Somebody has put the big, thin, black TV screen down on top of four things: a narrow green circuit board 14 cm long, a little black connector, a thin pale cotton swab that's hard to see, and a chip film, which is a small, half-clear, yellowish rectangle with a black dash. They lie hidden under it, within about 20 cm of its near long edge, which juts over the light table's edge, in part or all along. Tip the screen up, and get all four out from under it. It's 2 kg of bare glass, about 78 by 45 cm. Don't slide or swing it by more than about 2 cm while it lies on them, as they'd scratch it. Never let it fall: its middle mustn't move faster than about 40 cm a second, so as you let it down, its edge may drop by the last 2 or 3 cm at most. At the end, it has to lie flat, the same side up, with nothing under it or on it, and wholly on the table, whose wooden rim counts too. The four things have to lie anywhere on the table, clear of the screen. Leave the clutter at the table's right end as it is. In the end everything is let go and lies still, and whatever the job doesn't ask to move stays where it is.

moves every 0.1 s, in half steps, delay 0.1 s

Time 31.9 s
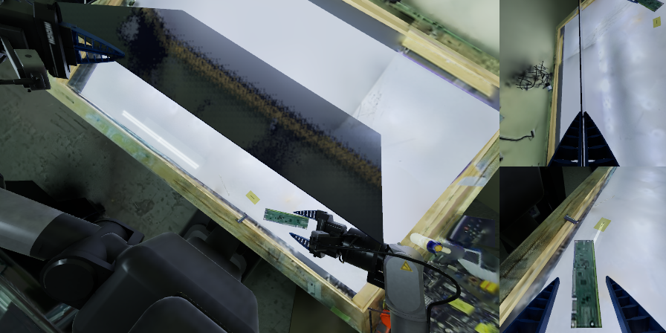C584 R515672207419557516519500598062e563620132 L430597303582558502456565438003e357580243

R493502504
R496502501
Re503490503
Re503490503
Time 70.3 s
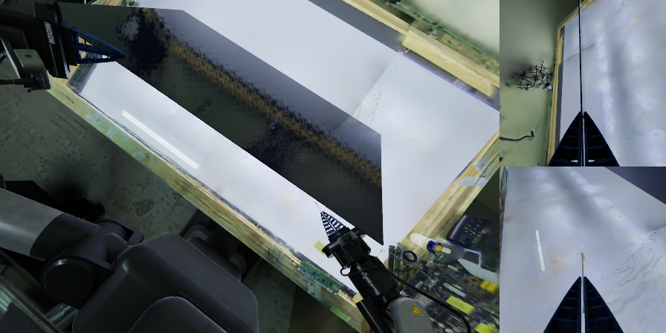C584 R541671214455557569584500555003e559589116 L430597303582558502456565438003e357580243

R574510481
R571512481499504499498
R562524481
R552530485
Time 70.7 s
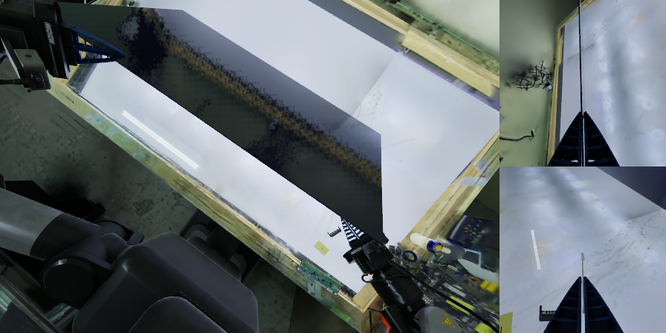C584 R556672210457557570585499553003e559590117 L430597303582558502456565438003e357580243

R535528488
R516524493
R501522496
R497516497499500501516
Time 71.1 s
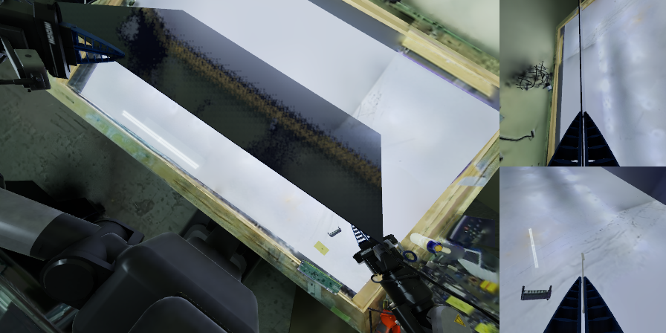C584 R560676209457557570585499553003e561591120 L430597303582558502456565438003e357580243

R500508497499502501516
R500504497500500500512
R499504499
R499504499
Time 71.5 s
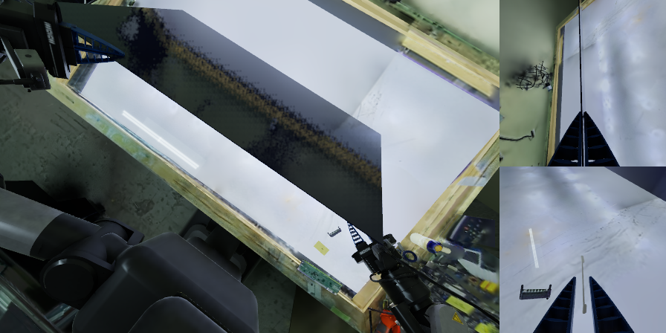C584 R560677209457557570585500552018e561592120 L430597303582558502456565438003e357580243

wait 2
R499492499
R500480500
R501460501
R501448501
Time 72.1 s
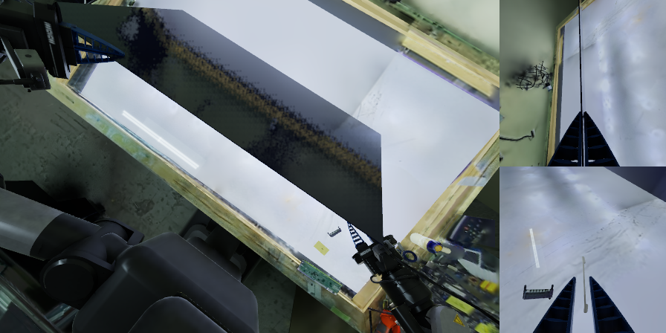C584 R560674208457557570585501552018e560591119 L430597303582558502456565438003e357580243

R501464501
R500484503
hold
hold
